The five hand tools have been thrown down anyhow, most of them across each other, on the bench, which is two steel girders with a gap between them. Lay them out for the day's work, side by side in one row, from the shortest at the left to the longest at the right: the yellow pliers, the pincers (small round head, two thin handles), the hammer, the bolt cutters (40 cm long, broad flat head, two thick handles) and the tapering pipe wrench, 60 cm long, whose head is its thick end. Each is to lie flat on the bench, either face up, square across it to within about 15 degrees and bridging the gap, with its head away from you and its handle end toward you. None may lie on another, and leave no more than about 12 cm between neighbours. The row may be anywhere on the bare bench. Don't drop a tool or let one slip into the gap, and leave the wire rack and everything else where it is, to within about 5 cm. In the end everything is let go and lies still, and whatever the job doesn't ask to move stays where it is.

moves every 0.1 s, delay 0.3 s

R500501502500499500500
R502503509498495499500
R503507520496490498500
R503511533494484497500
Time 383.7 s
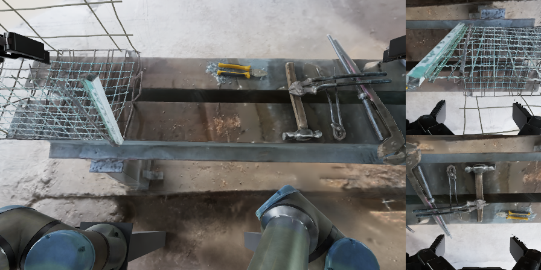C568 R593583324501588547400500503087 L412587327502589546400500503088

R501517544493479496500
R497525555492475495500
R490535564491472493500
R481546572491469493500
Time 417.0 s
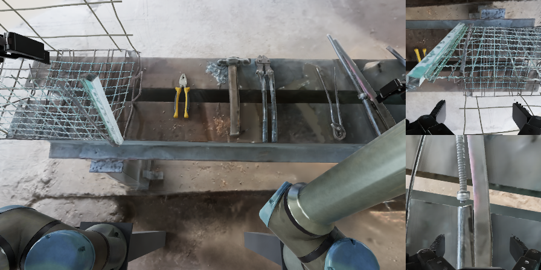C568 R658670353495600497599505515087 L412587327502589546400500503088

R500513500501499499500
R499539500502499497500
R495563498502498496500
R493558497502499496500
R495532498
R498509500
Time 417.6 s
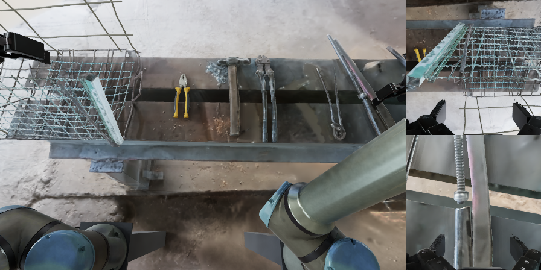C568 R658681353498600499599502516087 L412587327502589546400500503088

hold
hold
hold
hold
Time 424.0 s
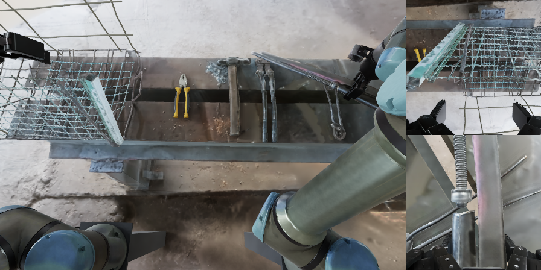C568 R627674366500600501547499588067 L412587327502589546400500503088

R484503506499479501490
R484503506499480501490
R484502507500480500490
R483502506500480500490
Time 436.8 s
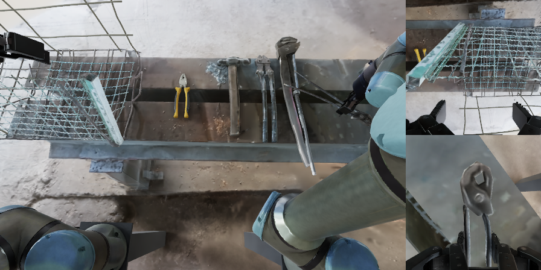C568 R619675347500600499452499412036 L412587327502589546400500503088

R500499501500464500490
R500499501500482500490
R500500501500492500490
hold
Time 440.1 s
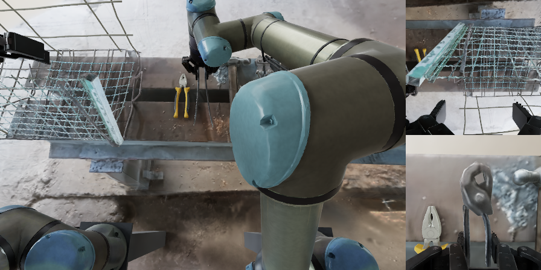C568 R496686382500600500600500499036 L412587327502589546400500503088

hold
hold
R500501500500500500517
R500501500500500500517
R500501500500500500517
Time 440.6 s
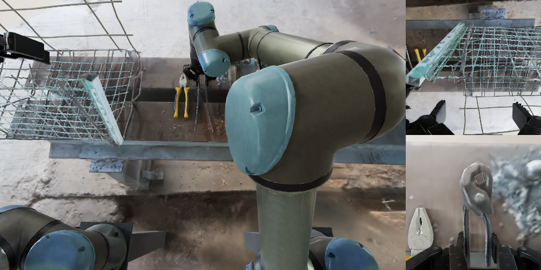C568 R496687382500600500600500499036 L412587327502589546400500503088

R500501500500500500511
hold
hold
R499480502
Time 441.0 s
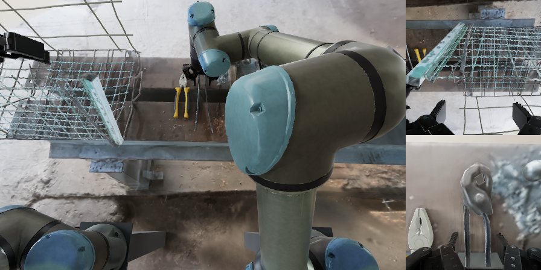C568 R496688382500600500600500499053 L412587327502589546400500503088

R499431504
R499385503
R500388499
R501439497
R500482498
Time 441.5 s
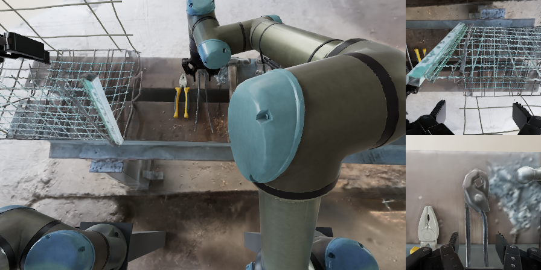C568 R496662382501600499600499499054 L412587327502589546400500503088

hold
hold
hold
hold
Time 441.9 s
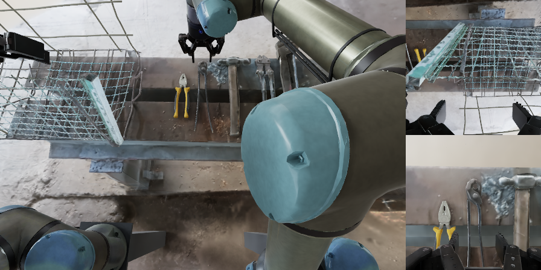C568 R497653381500600500600500499054 L412587327502589546400500503088

hold
hold
hold
hold
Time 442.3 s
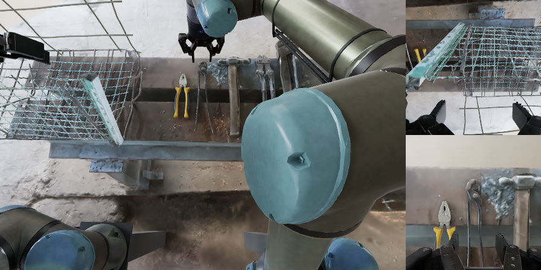C568 R497653382500600500600500499054 L412587327502589546400500503088

hold
hold
hold
hold
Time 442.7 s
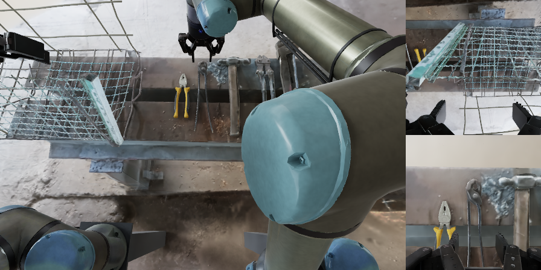C568 R496652382500600500600500499054 L412587327502589546400500503088

hold
hold
hold
hold
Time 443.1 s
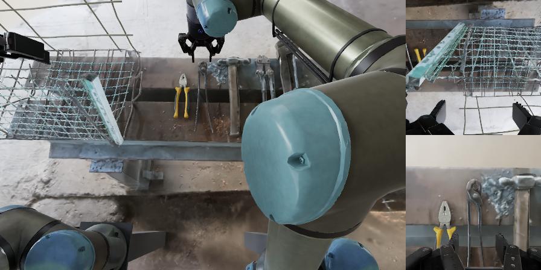C568 R496652381500600500600500499054 L412587327502589546400500503088

done
